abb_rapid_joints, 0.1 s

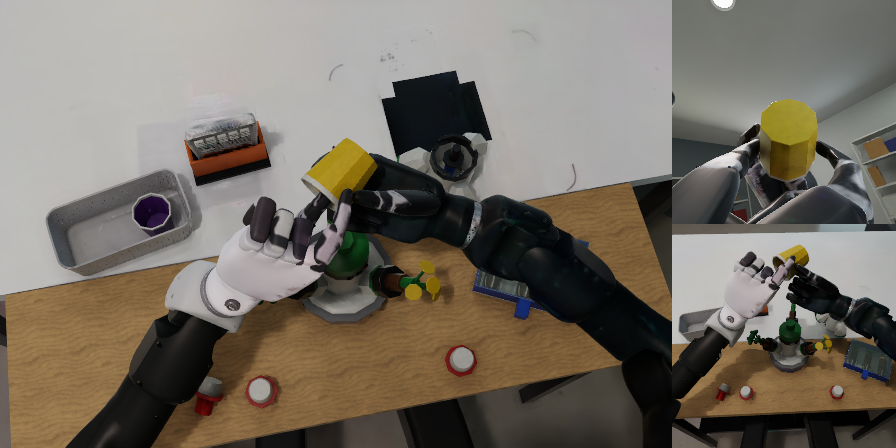R joints -52 -27 36 4 102 18 8, 459 17 355, -22 63 74, 77 58 -26, 47, tips 1 88 169, 0 151 180, -12 94 122, -29 102 125, -46 105 121. L joints -46 22 -33 2 77 4 54, 441 21 371, 70 -65 29, -58 -28 77, 24, tips -2 106 158, -3 156 162, 11 110 106, 31 106 108, 49 108 108. Camera 181 63 1005, 34 -5 -94, -15 -99 0
T_ROB_R: MoveAbsJ [-51.8,-27.0,36.1,3.9,102.4,17.6,7.6], vmax, fine, tool0;
T_ROB_R: g_MoveTo 46.9;
T_ROB_R: Set_thumb [0.7,88.0,169.3];
T_ROB_R: Set_index [0.1,151.3,180.1];
T_ROB_R: Set_middle [-12.2,94.1,122.2];
T_ROB_R: Set_ring [-29.0,101.9,124.8];
T_ROB_R: Set_little [-45.5,105.5,120.6];
T_ROB_L: MoveAbsJ [-46.3,22.4,-33.0,2.3,76.9,3.5,54.3], vmax, fine, tool0;
T_ROB_L: g_MoveTo 23.9;
T_ROB_L: Set_thumb [-2.4,105.9,157.5];
T_ROB_L: Set_index [-2.5,156.0,161.6];
T_ROB_L: Set_middle [11.4,110.0,106.3];
T_ROB_L: Set_ring [30.6,105.7,107.7];
T_ROB_L: Set_little [49.2,108.5,107.9];

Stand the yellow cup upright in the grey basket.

T_ROB_R: g_MoveTo 0.5;
T_ROB_R: Set_thumb [0.7,87.8,169.4];
T_ROB_L: MoveAbsJ [-46.5,22.3,-32.9,2.7,76.9,3.4,54.8], vmax, fine, tool0;
T_ROB_L: g_MoveTo 21.7;
T_ROB_L: Set_ring [30.7,105.7,107.7];
